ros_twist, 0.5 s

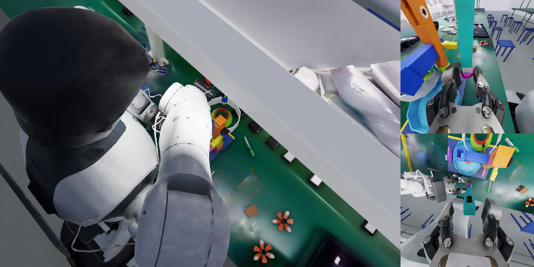R 254 -64 336, 16 16 -97, 20 -97 -13, 69. L 247 -47 176, 17 -98 -10, -99 -17 0, 27. Camera 54 -318 1131, 24 25 -94, 71 -70 0

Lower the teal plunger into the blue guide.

right_twist: {linear: {x: -0.003, y: -0.004, z: -0.008}, angular: {x: 0.00, y: 0.00, z: 0.01}}
right_gripper: {position: 0.000}
left_twist: {linear: {x: 0.000, y: 0.000, z: 0.000}, angular: {x: 0.00, y: 0.00, z: 0.00}}
left_gripper: {position: 0.000}
